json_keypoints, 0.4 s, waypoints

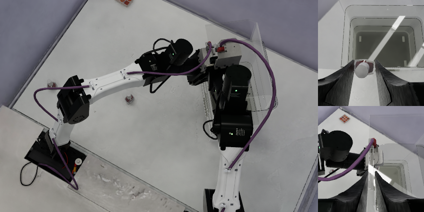R 371 -91 469, 75 56 -36, 61 -80 2, 10. L 451 -68 230, 54 -73 -43, -80 -59 -1, 34. Camera -108 -178 1449, 29 16 -94, 48 -88 0
{"right": {"points": [281.2, -158.1, 511.9, 361.8, -79.2, 468.3, 379.9, -102.9, 469.0]}, "left": {"points": [385.7, 19.1, 281.6, 428.7, -84.0, 230.0, 472.3, -51.9, 230.6]}}

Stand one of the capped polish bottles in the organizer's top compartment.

{"right": {"points": [282.0, -158.3, 512.1, 363.8, -81.4, 468.1, 378.5, -100.6, 468.5]}, "left": {"points": [405.6, -22.1, 260.9, 461.6, -113.0, 205.3, 477.5, -101.0, 205.2]}}
